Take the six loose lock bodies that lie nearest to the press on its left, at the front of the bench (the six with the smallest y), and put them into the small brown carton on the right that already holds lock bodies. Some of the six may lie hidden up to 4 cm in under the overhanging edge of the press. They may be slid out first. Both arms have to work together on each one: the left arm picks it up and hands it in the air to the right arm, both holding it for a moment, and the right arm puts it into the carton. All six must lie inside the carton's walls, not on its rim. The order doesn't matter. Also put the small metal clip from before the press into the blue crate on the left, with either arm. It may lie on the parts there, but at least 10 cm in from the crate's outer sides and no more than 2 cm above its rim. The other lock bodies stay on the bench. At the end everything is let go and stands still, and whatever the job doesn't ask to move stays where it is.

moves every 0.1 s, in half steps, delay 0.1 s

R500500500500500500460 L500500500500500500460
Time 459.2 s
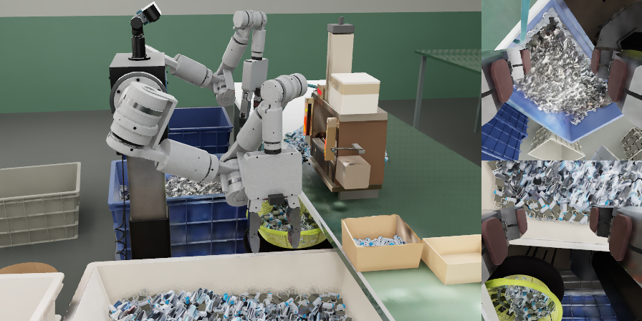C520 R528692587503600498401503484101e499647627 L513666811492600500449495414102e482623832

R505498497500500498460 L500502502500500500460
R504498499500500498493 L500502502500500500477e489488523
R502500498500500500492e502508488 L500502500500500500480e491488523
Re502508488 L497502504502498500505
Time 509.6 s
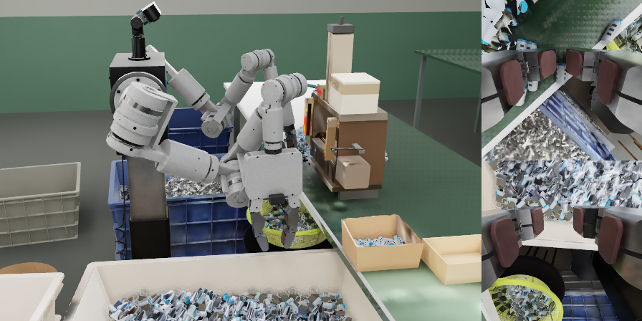C520 R529692587503600498401503484053e499648626 L554694756523596486444501417017e482651796

hold
L500494500
L500488500
L500480500
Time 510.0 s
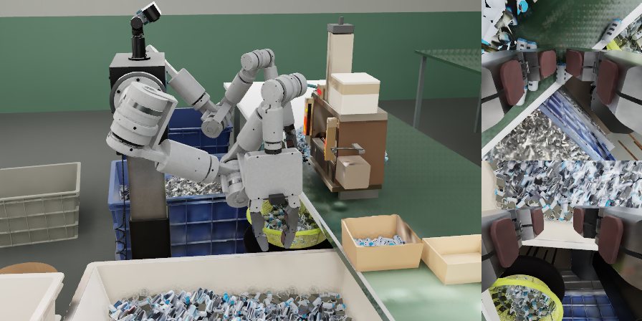C520 R529692587503600498401503484052e499648626 L554694757523596486444501417017e483650796

L498474500
L498470500
L498470500
L500470500e513476506
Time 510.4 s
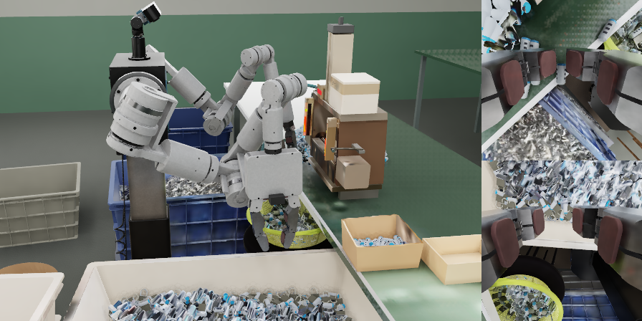C520 R529692587503600498401503484052e499648626 L553690757522597487444501417017e484648795

L500472498e513476508
L500478500
L500490500
hold
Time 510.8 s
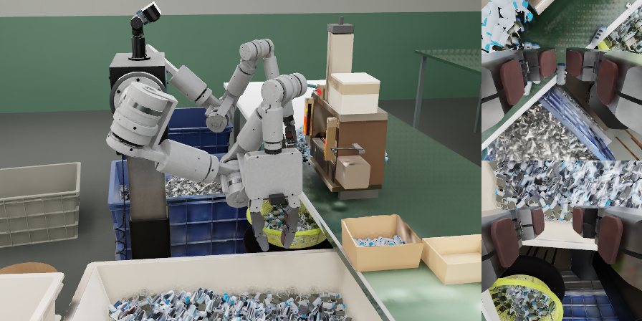C520 R529692587503600498401503484053e499648626 L552685756522597486444501417017e486644795

hold
hold
hold
hold
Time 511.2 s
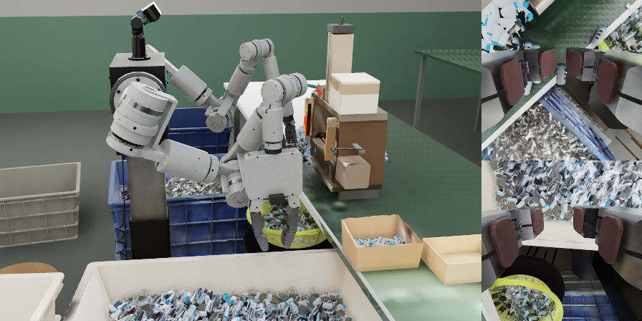C520 R529692587503600498401503484053e499648626 L553685756522597486444501417017e486644795

hold
hold
hold
hold
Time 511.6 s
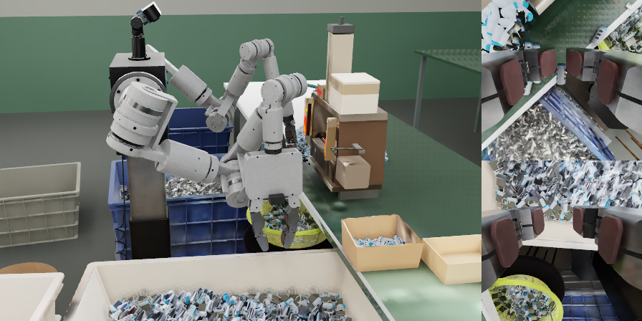C520 R529692587503600498401503484052e499648626 L552685756522597486444501417017e486644795

hold
hold
hold
hold
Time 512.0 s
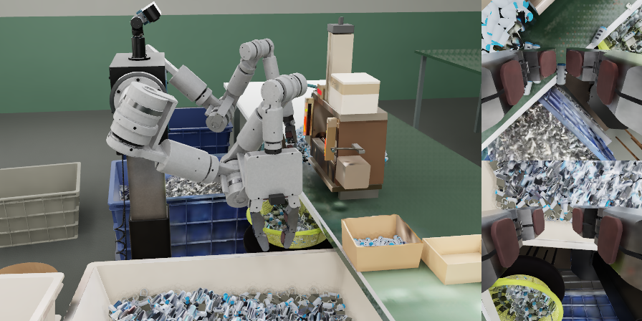C520 R529692587503600498401503484052e499648626 L552685756522597486444501417017e486644795

hold
hold
hold
hold
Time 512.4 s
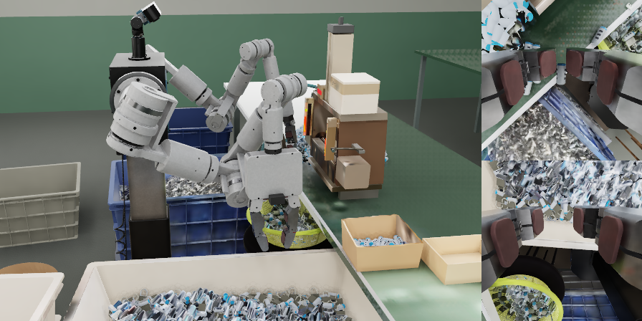C520 R529692587503600498401503484053e499648626 L552685756522597486444501417017e486644795

hold
hold
hold
hold
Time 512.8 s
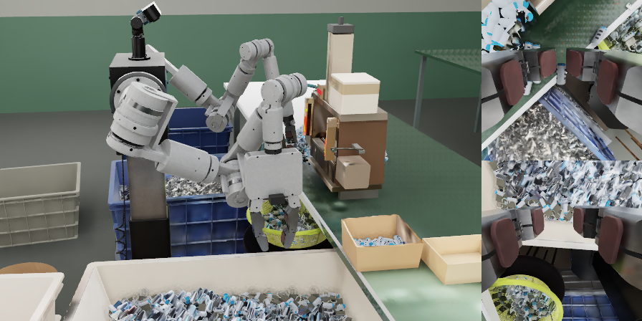C520 R529692587503600498401503484052e499648626 L552685756522597486444501417017e486644795

hold
hold
L501496490500496502500
L503490478498490502500
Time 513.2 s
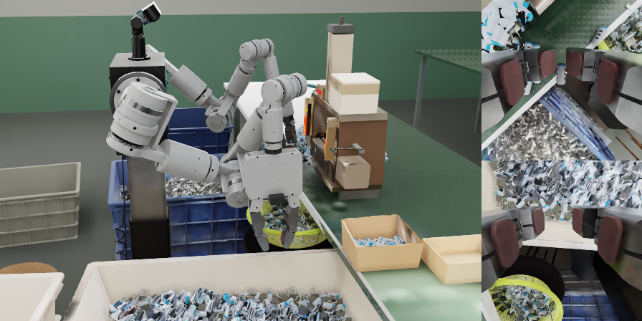C520 R529692587503600498401503484052e499648626 L552685756522597486445500416017e487644795

L504488474496490499500
L506490475496490499500
L504490474498490502500
L504490474498490502500e509484495
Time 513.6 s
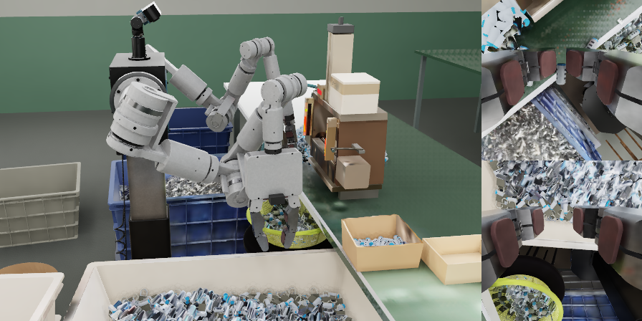C520 R529692587503600498401503484053e499648626 L553683751522596486452498412017e488643791

L506490475498488502500e508486501
L507490477498488500500
L506490473496490499500
L504492474498490502500
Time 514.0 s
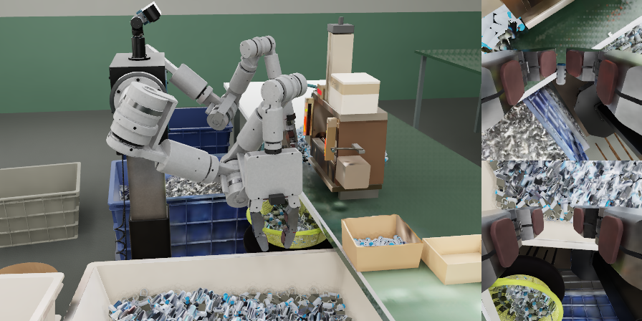C520 R529692587503600498401503484053e499648626 L554681746523596486460496408017e489640789

L505492477498490502500e508484503
L508492475496490499500e509482509
L509492479498488500500
L510492475498488502500
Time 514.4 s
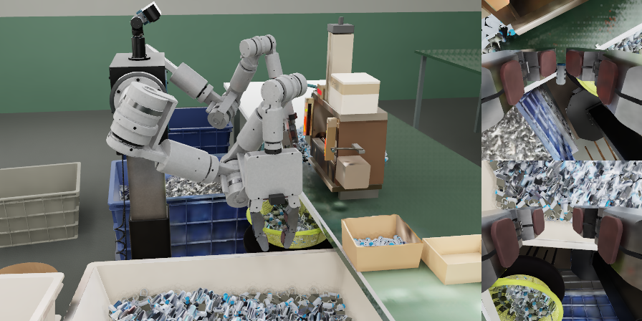C520 R529692587503600498401503484051e499648626 L556679741523596485468493406017e491637788

L507494477498490502500
L507494477498490502500e509482509
L509496477498490500500e510478516
L512496486498490500500
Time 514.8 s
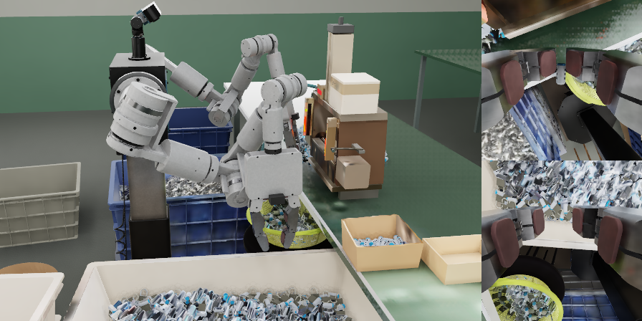C520 R529692587503600498401503484052e499648626 L557677734524596485476491403017e492634786

L509496481498492502500
L507496483498494500500
L506496485498494500500e506484511
L506498489498494500500e507480519
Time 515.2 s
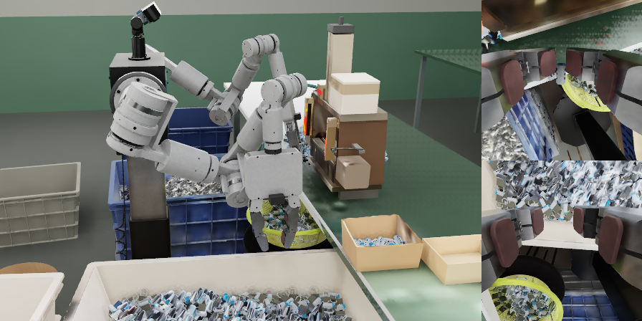C520 R529692587503600498401503484053e499648626 L559677731524596485482489402017e493632785

L507496495500494500500
L505498491
L506498489500496500500
L503498490498494500500e504486511
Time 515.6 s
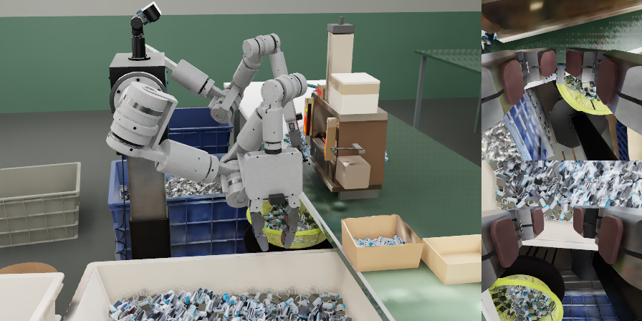C520 R529692587503600498401503484052e499648626 L561676730525596486486489402017e494629787

L503498490e506484515
L507498497500498500500
L503500494500496502500
L503500494
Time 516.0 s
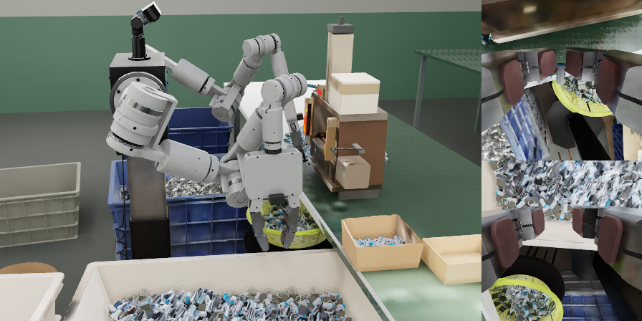C520 R529692587503600498401503484052e499648626 L561676728525596486489488401017e495627788

L503498492498498500500
L503498494e502490512
L503500496500498500500e504486515
L504500501
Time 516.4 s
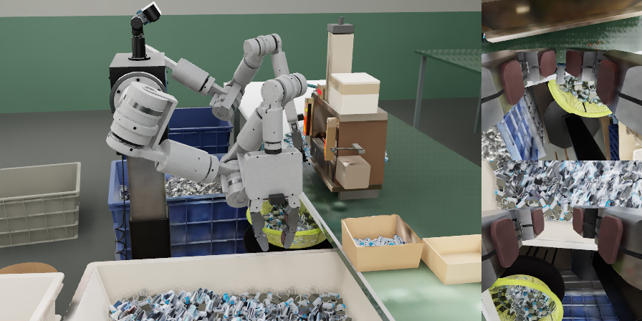C520 R529692587503600498401503484053e499648626 L562676726525596485490487401017e495626788

L503500496500498500500
L503500496
L503500496500498500500
L501498496
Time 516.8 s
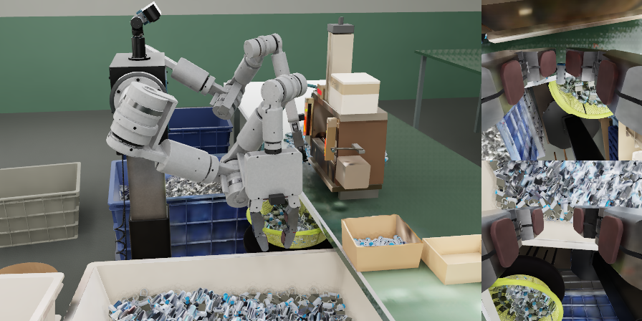C520 R529692587503600498401503484053e499648626 L562676726525596486492487401017e495625788

L501498494500498500500e503490508
L503500494e503490510
L504500499500498500500
L502500498
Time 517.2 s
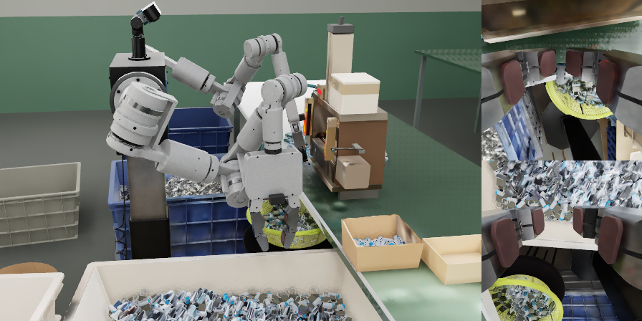C520 R529692587503600498401503484052e499648626 L563676724525596486493487401017e496623788

hold
hold
hold
hold
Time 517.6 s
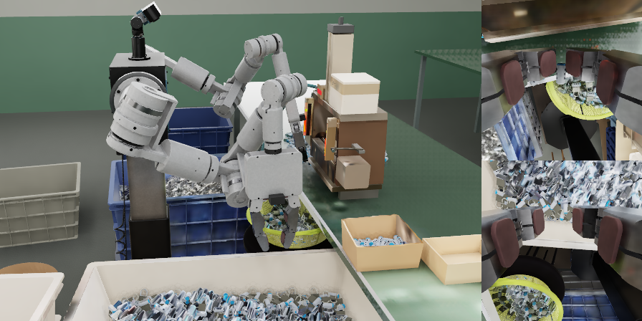C520 R529692587503600498401503484052e499648626 L563676724525596486494487401017e496623788

hold
hold
hold
hold
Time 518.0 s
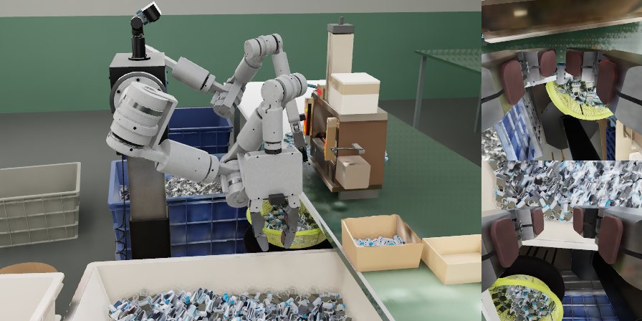C520 R529692587503600498401503484053e499648626 L563676724525596486494487401017e496623788

hold
hold
hold
hold
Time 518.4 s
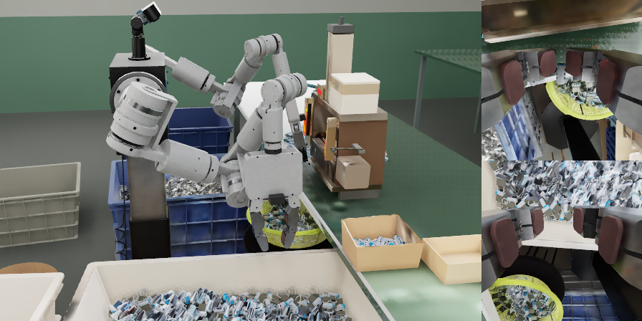C520 R529692587503600498401503484053e499648626 L563676724525596486494487401017e496623788

hold
hold
hold
hold
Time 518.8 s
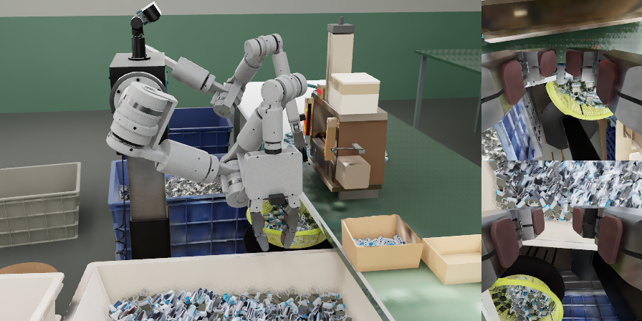C520 R529692587503600498401503484052e499648626 L563676724525596486494487401017e496623788

hold
hold
hold
hold
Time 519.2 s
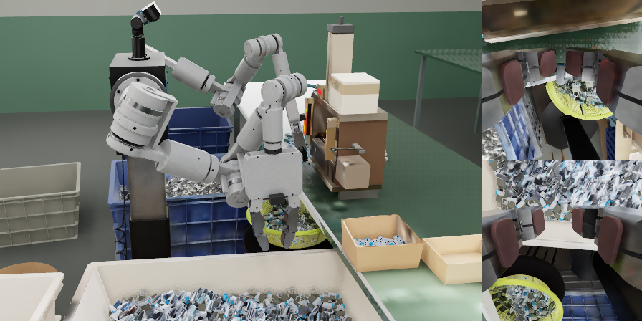C520 R529692587503600498401503484052e499648626 L563676724525596486494487401017e496623788

hold
hold
hold
hold
